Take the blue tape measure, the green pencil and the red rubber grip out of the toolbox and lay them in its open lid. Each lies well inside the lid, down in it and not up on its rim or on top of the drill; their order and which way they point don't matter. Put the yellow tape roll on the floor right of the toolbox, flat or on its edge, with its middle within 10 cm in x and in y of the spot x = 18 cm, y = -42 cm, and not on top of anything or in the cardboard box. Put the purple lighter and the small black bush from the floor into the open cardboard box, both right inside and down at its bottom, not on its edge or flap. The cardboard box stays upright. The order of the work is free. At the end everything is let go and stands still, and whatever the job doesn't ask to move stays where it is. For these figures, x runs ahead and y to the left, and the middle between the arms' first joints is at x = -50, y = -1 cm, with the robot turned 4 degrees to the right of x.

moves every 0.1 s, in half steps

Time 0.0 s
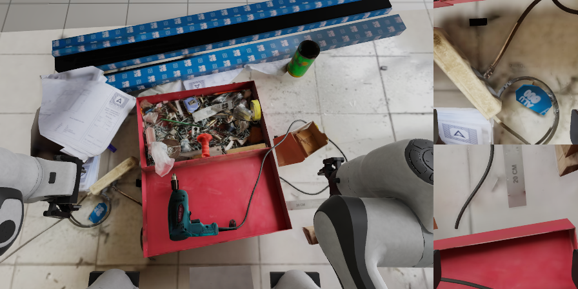C575 R573658260500600497498497400085e570570145 L410657262501600498503498400085e411571145

R507506523 L514508518501508502500
R513510546 L529514539503516501500
R526522586 L558530576503532503500
R538534622498500501500 L581546608501544504500
R550546654 L600560634500554506500
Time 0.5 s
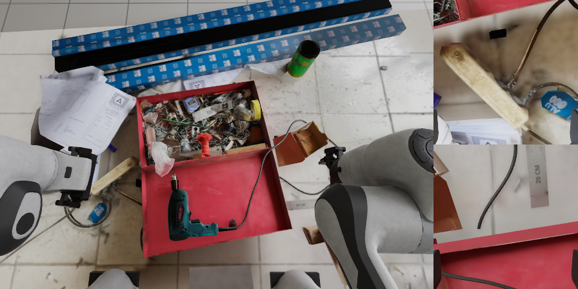C575 R575658270499600502496502400085e570567153 L417659271500600504489504401085e410568153

R558556672494498500500 L610570651498558507500
R561562680493496498500 L613574659498560507500
R562562684493496498500 L609574662499562509500
R556558671493496498500 L606572663501562510500
R551550658495496497500 L606568663501562510500
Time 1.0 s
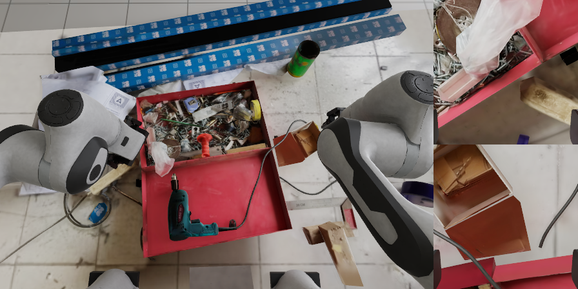C575 R583665296499600502496502400085e572563183 L436669294498600507457505410085e413563182

R542540629 L607566661503562510500
R534532605 L607566661503562510500
R522520567 L609566662505562509500
R514512537 L609566662504562507500
R507508517 L610568664504564507500
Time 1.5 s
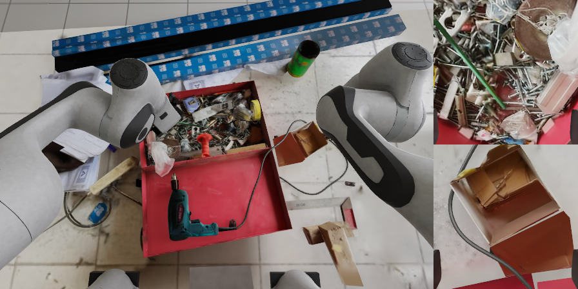C575 R588670314500600501496501400085e573566203 L456680321496599512426505432085e420569212

R506506506 L610570664505564509500
R505506503 L599592657505558509500
R505506503 L592614649504554507500
R505508503 L564638618502538506500
R503506503 L539654595501522504500
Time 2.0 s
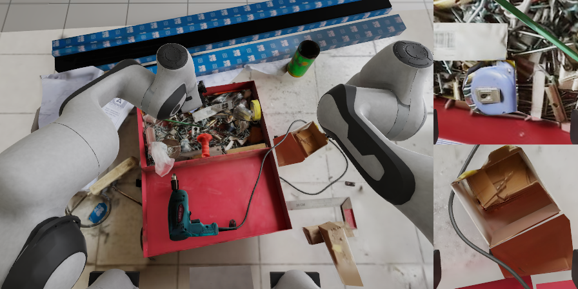C575 R589670314500600501498501400085e573566203 L473695346497599516408503461085e428588237

R501506502 L517640566501512502500
L505616549503508501500
L500568534503506503500
L497528524503504503500
R497496499 L499502517503504503500
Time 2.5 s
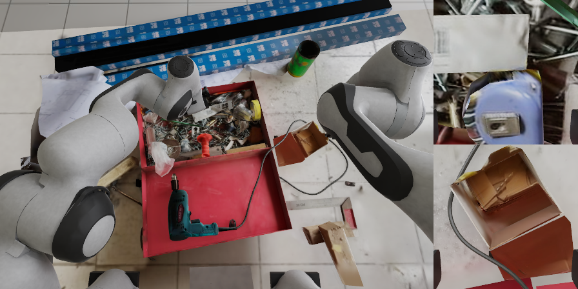C575 R589671315500600500498500400085e573566205 L476716353499599515407504464085e430603248

R497496499 L498494513504504505500
R497498499 L496496508504504505500
L495500504502504506500
L496502501
L496502501
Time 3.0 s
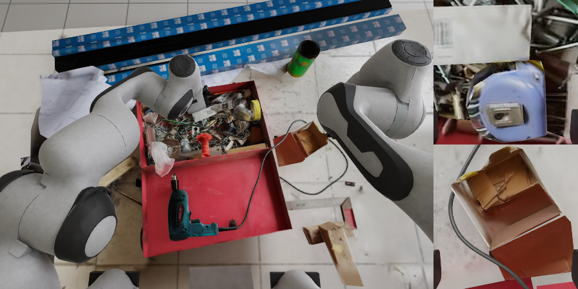C575 R589671315500600500498500400085e573566205 L476715355497599517406503465085e431603247

hold
hold
hold
hold
hold
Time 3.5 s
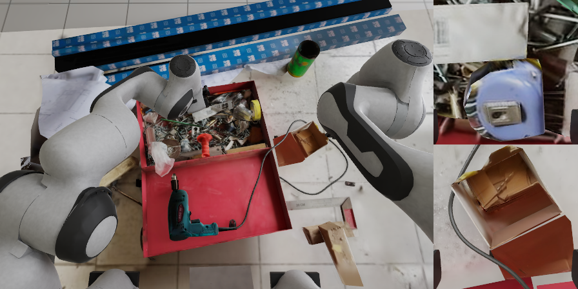C575 R589671315500600500498500400085e573566205 L475715355496599517406502466085e431603248

hold
L501528504499498498500
L501554508499496498500
L501558510
L502552514
L505536515
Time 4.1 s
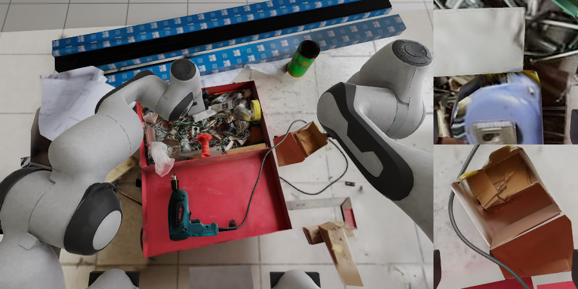C575 R589671315500600500497500400085e573566205 L474721355496599515406501465085e431606249

L507520515
L506510513
L506506511
L505504509
L504504507
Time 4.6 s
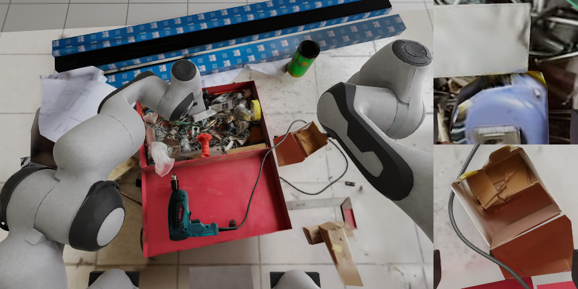C575 R589671315500600500497500400085e573566205 L475724356496599515406502465085e432609250

L504504507503498497460
L504502505503498497460
L504502505504496499460
L503502501502496499460
L503504501502496499460
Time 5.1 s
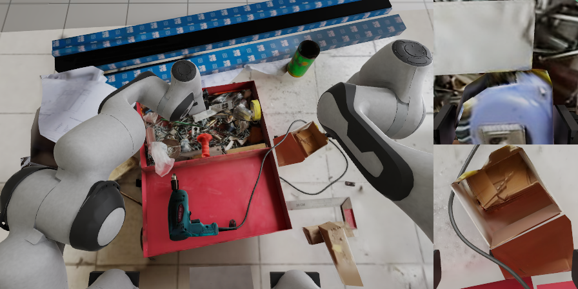C575 R589671315499600500498500400085e573566204 L475724356497599516406503465062e432609250

L503502501502496499460
L501480504502496499460
L500458506
L499418504
L501380502
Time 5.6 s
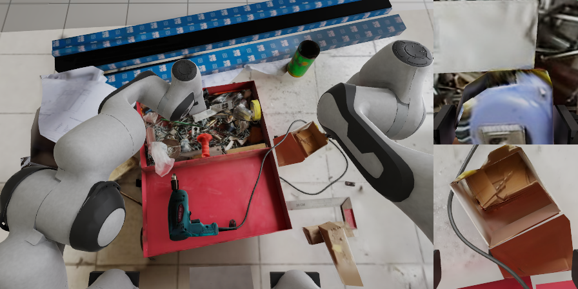C575 R589671315499600500498500400085e573566204 L476722356496599516407502464062e432607250

L505354471
L511342442
L510364421
L506394401
L498438410494500500490
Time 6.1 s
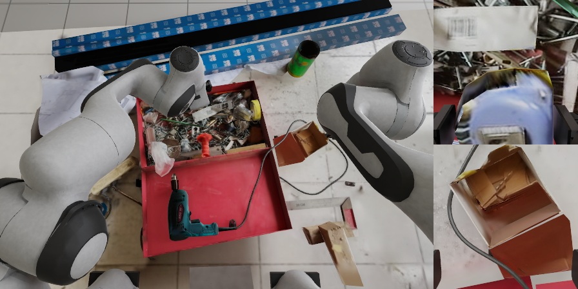C575 R589671315499600500498500400085e573566204 L479701352497598520407504464061e431595242

L493470427491500499490
L492488448493498498490
L492494463493498498490
L495492472495498497490
L496486476
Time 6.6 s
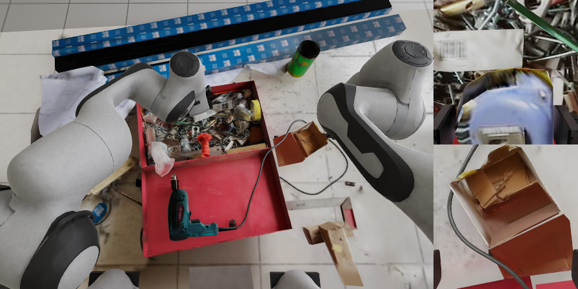C575 R589671315499600500498500400085e573566204 L478700347496598518406502465061e430591239

L497484478
L498484482
L498488486
L498494492
hold
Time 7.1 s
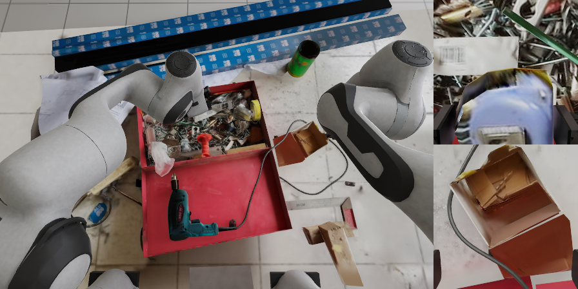C575 R589671315499600500498500400085e573566204 L478697344497598517407503464061e429588237

L500506500
L503506503
L503504503
L504504505
L502504506
L502504506
L502504506
L502504506
L502502506
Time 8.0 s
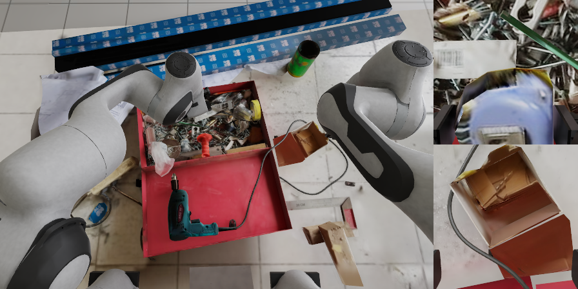C575 R589671315499600500498500400085e573566204 L478698343497599516407503463061e429588236

L502502508
L502500508
L502500508
L507482483
L511464456
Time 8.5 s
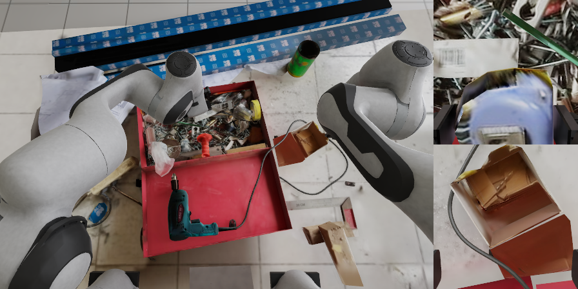C575 R589671315499600500498500400085e573566204 L478698344497599516407503464061e429588236

L520458405
L525454357
L524462314
L522470291
L519480281503494501490
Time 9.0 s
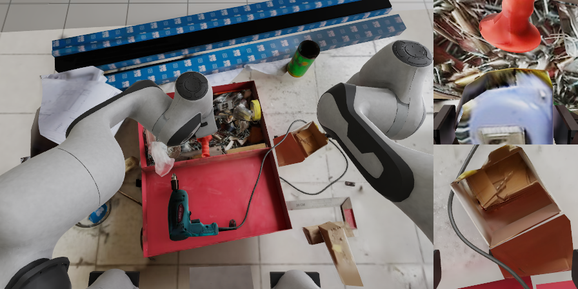C575 R589671315499600500498500400085e573566204 L486693326498599515406503466061e429580227

L513486281504494501490
L511488286504494501490
L510490291504494501490
L511490295504492501490
L512488298506492500490
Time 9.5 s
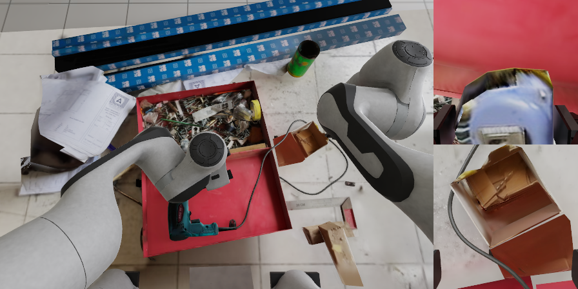C575 R589671315499600500498500400085e573566204 L494693286497599514406502467061e428569206

L510504310506494498490
L507518321508494498490
L496552365506494498490
L487582403506492498490
L481592449506494500490
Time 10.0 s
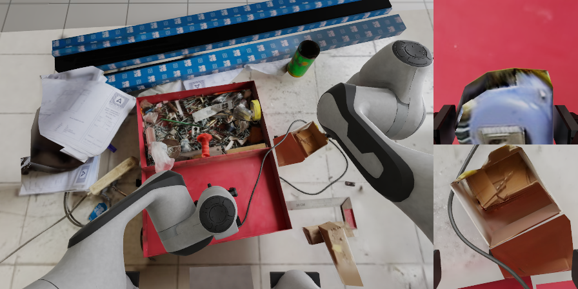C575 R589671315499600500498500400085e573566204 L498700259497599515406502466061e427566195

L481596479506494500490
L489580491
L493562498
L494540500
L495520504
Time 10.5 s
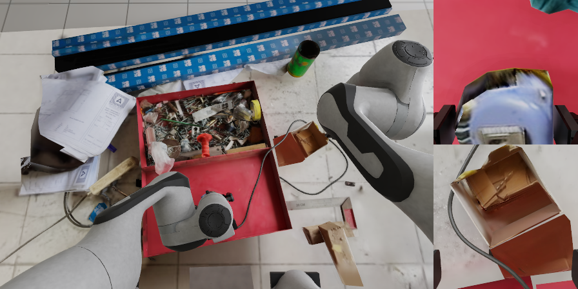C575 R589671315499600500498500400085e573566204 L497712257496599514407502465061e431568203

L497508505
L497502503
L496500501506498498517
L496500501504498499517
L496500499504498499517
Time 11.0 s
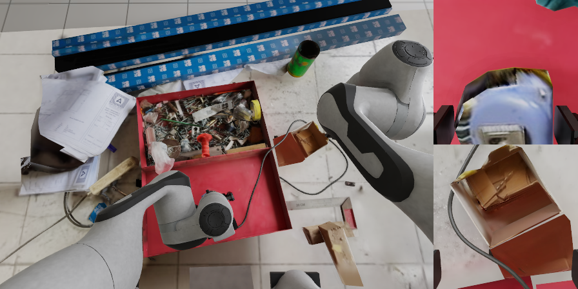C575 R589671315499600500498500400085e573566204 L497712257497599515407502464071e431569204

L494500500504498499513
L493502498
L492502494
L493502492
L495502491
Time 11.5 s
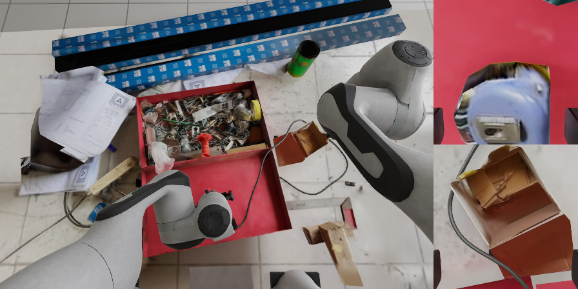C575 R589671315499600500498500400085e573566204 L497713258497599516407503464078e431569204

L496500493
L497498497
L498496501
L499496503
L499496503
L500496500
L500496500
hold
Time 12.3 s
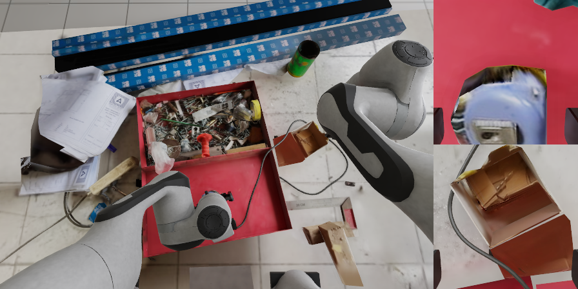C575 R589671315499600500498500400085e573566204 L497713257497599516407503464078e431569204

hold
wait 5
L500470500
L500440500
L485398524498494501500
L469366548497488499500
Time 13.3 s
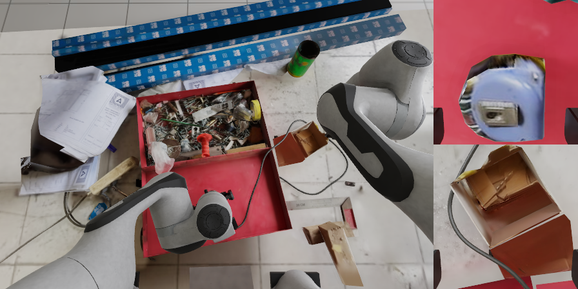C575 R589671315499600500498500400085e573566204 L496705259497599516408503461078e428567199

L442386594495472497487
L423418632494458496487
L410462657489448493479
L410498668484444490491
L415518671482444489483
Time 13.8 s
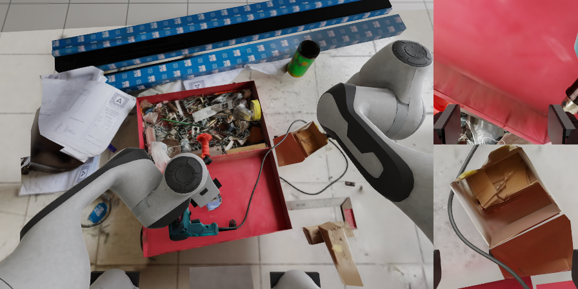C575 R589671315499600500498500400085e573566204 L481689279495599516421506439057e422564192

L424528674482444489491
L433530675482444489483
L437530676482442489491
L438526678482442489483
L436526678483440487491
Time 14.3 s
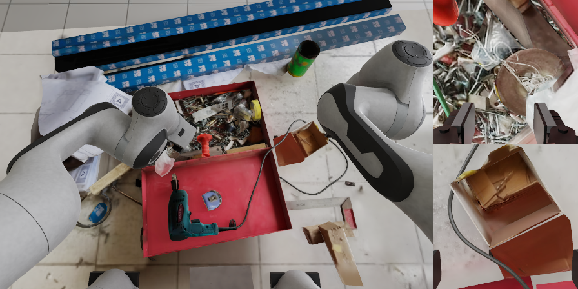C575 R589671315499600500498500400085e573566204 L461690312495600508452504413035e422570212

L437546676483438487483
L438568672485438486491
L460614631488456489491
L482650594489474491500
L505654553491488490500
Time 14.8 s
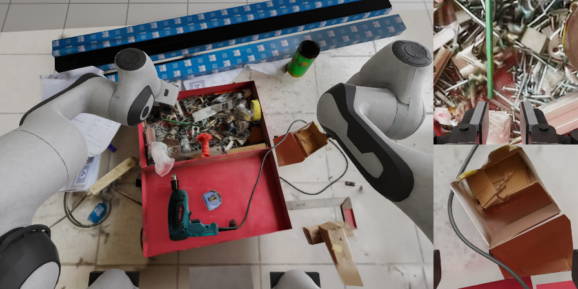C575 R589671315499600500498500400085e573566204 L448702335497600502478501402022e421582232

L519640532493494492500
L519592521495496491500
L516550518498496492500
L514520517498496494500
L513506515500496494500
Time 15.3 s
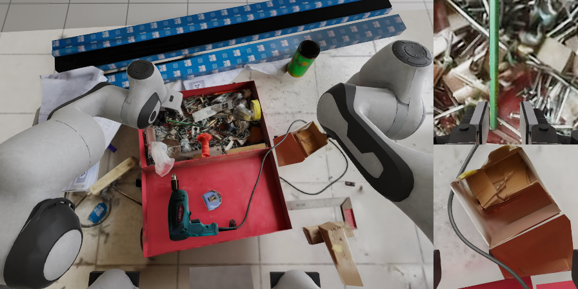C575 R589671315499600500498500400085e573566204 L449715337498600500479500402022e423590240

L513508513498496494500
L511510507498496494500
L510514505498498494500
L508514504
L506514504
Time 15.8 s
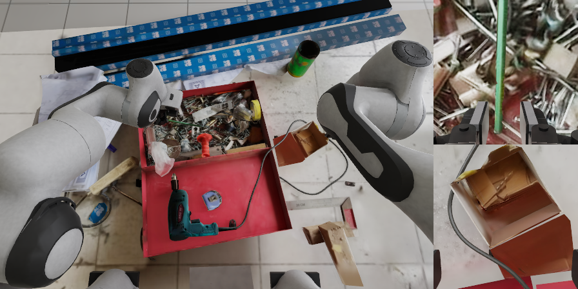C575 R589671315499600500498500400085e573566204 L450715338500600500482500402022e423590240

L504510505
L501504504
hold
L498496501
L498496501
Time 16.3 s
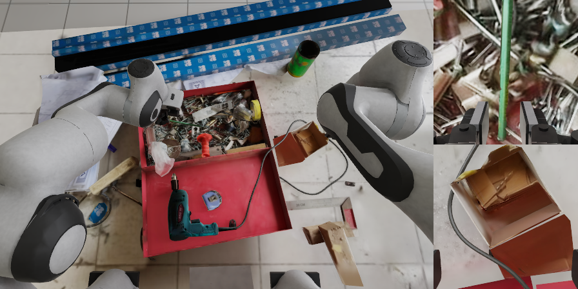C575 R589671315499600500498500400085e573566204 L451717338500600500481500402022e423592241

L497496499
L497496497
L497498497
L497498497
L499498496
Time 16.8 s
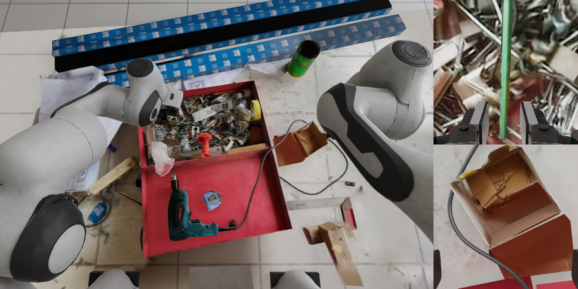C575 R589671315499600500498500400085e573566204 L450717339500600500481500402022e423592242

L499498496
L501498496
L501498496
L499512498500502500500
L499526498500504500500
L499528498
L500536500498504501500
L499538503498506501500
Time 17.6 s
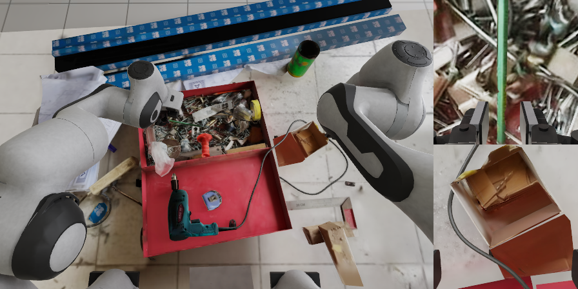C575 R589671315499600500498500400085e573566204 L450719338501600499479499402022e423592242

L499534504
L501530508
L501526508
L501524510
L501524510
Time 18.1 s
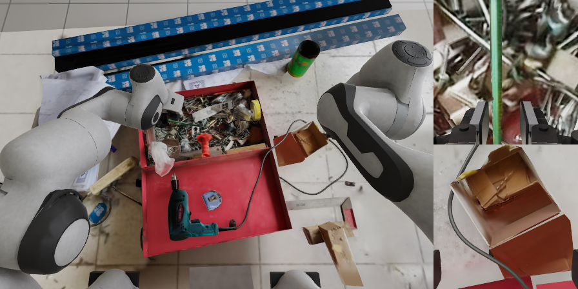C575 R589671315499600500498500400085e573566204 L450722337501600499477499403022e423594243

L501524510
L501526510
L501522510
L499518511
L500514513
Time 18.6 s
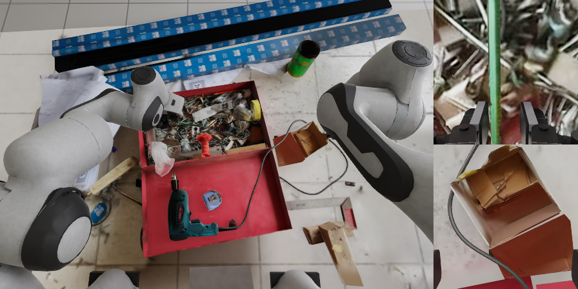C575 R589671315499600500498500400085e573566204 L450725337501600499477499403022e423595244

L500512513
L500510513
L500510513
L500510513
L499508509
L498506507
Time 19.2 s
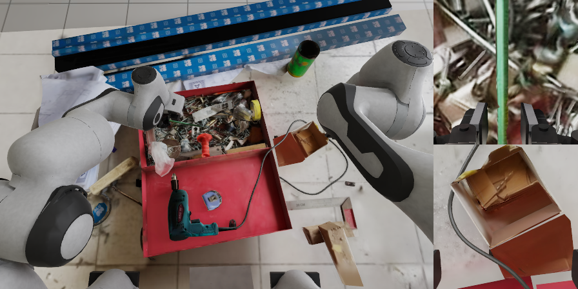C575 R589671315499600500498500400085e573566204 L451726338501600499477499403022e423596245

L499502503
hold
L497496499
L497496497
L497496497
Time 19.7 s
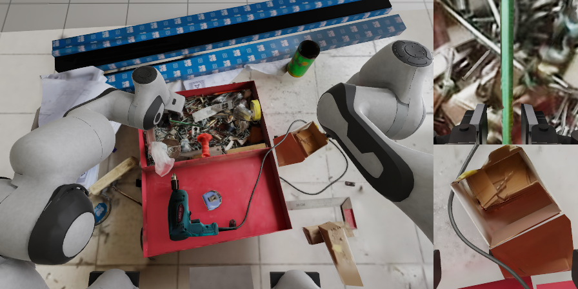C575 R589671315499600500498500400085e573566204 L451726339501600499477499403022e423597246

L497496497
L499496496
L499496496
L499496496
L499496496
L499500496
L499502496
L499500496500498500478
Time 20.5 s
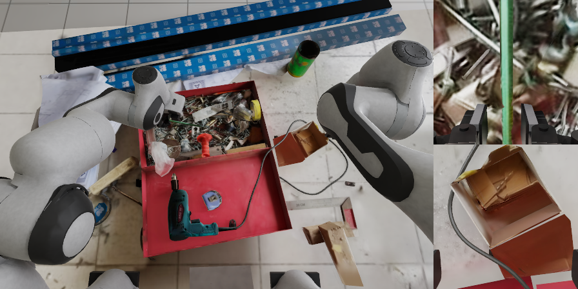C575 R589671315499600500498500400085e573566204 L451726339501600499476499403022e423597246

L499500496500498500478
L499500496500498500479
L499500496500498500493
L499500496500498500493
L499500496500498500493
L499478496
L499458496
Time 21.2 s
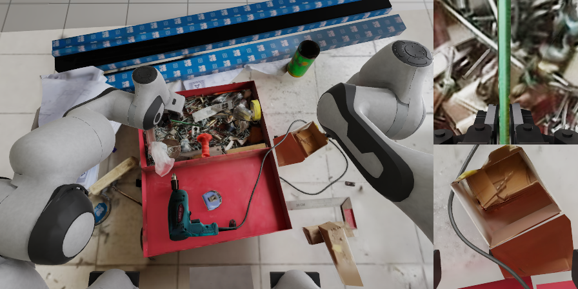C575 R589671315499600500498500400085e573566204 L451726339501600499476499403007e423597246

L500422494
L501392489
L509370476
L517360461
L521378453
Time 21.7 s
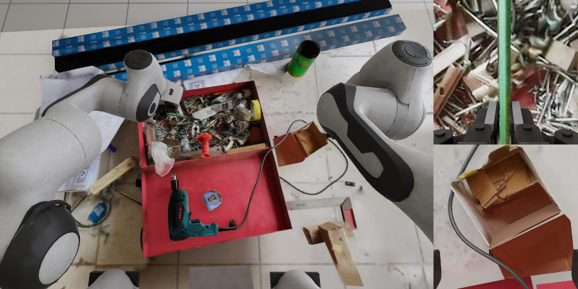C575 R589671315499600500498500400085e573566204 L451706339499600500476500403007e422588238

L522402451
L517444461
L512478471
L509500482
L509508489
